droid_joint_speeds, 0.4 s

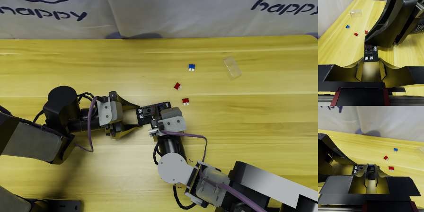R joints 67 124 36 78 51 8, 280 17 39, 96 26 -11, 26 -97 0, 18. L joints -19 113 20 67 57 22, 257 82 18, 20 -95 -24, -98 -21 0, 50. Camera 143 11 629, 23 2 -97, 3 -100 -1

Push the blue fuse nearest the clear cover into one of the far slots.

[0.01, -0.06, 0.01, 0.07, 0.01, 0.02, 0.65, -0.01, 0.00, 0.00, 0.01, -0.01, -0.01, 0.60]
